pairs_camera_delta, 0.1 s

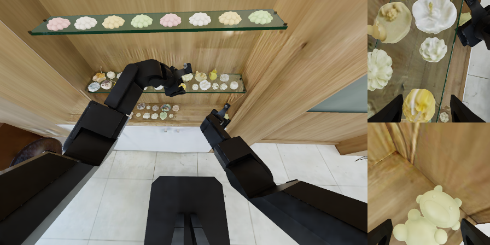R 239 -30 737, 54 -16 83, 71 62 -34, 73. L -6 -159 532, 57 5 82, 21 96 -20, 49. Base. Camera 716, 0 -49 -87

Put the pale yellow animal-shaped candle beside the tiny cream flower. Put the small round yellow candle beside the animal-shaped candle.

R: position x=+2 y=+1 z=+1 rotation rx=-0.1 ry=+0.6 rz=-0.2 grip=-7 | L: position x=+0 y=-1 z=+1 rotation rx=+0.2 ry=-0.1 rz=+0.0 grip=-7 | base forward=+0 left=+0 turn_left=+0.0
